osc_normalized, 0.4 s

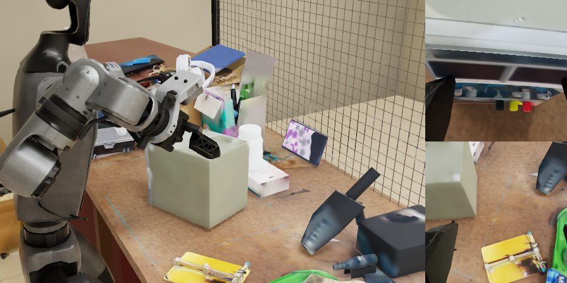R 163 -279 243, 73 32 -61, 38 -93 -3, 80. L 209 23 123, 33 -77 -55, -88 -45 11, 80. Camera -120 -972 555, 38 84 -38, 91 -41 0

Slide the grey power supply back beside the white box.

[0.000, 0.000, 0.000, 0.000, 0.000, 0.000, -1.00, -0.022, -0.089, -0.002, 0.006, 0.055, 0.106, -1.00]
